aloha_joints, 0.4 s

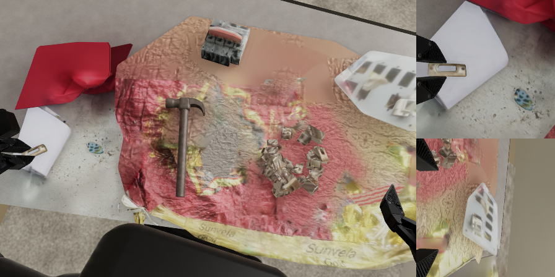R joints 20 -8 -30 -152 10 67 53, 380 -342 186, 80 20 -57, 25 -97 1, 103. L joints -93 132 -125 -134 20 36 -34, 153 480 37, 23 -9 -97, -66 -75 -8, 20. Camera 150 -1 859, 24 10 -97, 37 -93 0
[-1.619, 2.306, -2.180, -2.332, 0.346, 0.630, -0.591, 0.19, 0.355, -0.137, -0.519, -2.656, 0.177, 1.176, 0.919, 1.00]

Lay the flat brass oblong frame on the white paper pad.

[-1.623, 2.301, -2.184, -2.322, 0.346, 0.626, -0.591, 0.33, 0.355, -0.137, -0.519, -2.656, 0.177, 1.176, 0.919, 1.00]
